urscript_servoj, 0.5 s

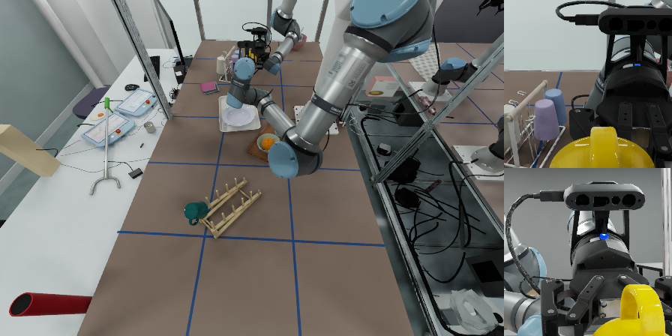R joints 33 -60 90 16 106 23, 399 -8 384, 12 99 0, 99 -12 0, 18. L joints -46 -123 -97 -169 -131 -19, 428 30 385, -2 -90 -43, -100 2 0, 69. Camera 377 1048 914, 2 -57 -82, -100 -3 -1
servoj([0.5746, -1.0472, 1.5760, 0.2820, 1.8511, 0.3953]) # right
rq_move(204) # right
servoj([-0.7959, -2.1456, -1.6893, -2.9484, -2.2936, -0.3252]) # left
rq_move(55) # left

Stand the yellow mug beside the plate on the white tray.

servoj([0.5723, -1.0453, 1.5747, 0.2833, 1.8517, 0.3941]) # right
rq_move(255) # right
servoj([-0.7975, -2.1449, -1.6892, -2.9469, -2.2911, -0.3250]) # left
rq_move(174) # left
